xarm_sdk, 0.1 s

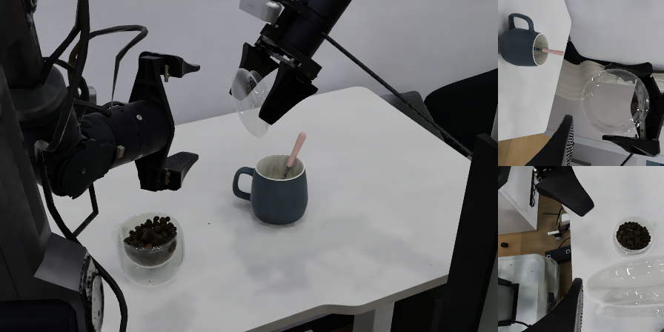R 272 -21 275, -7 67 -74, 99 -6 -14, 91. L 241 81 296, 57 -78 -25, 22 -14 97, 99. Camera -435 326 669, 76 -37 -53, -43 -90 0
right.set_servo_cartesian([272.4, -21.3, 274.6, -169.5, -41.0, 79.8])
right.set_gripper_position(775)
left.set_servo_cartesian([241.0, 81.1, 295.7, 104.3, 5.1, 37.5])
left.set_gripper_position(845)

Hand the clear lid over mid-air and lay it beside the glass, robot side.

right.set_servo_cartesian([275.8, -10.5, 277.7, -164.9, -47.0, 75.2])
right.set_gripper_position(422)
left.set_servo_cartesian([244.2, 68.8, 300.0, 103.5, 6.0, 36.0])
left.set_gripper_position(848)
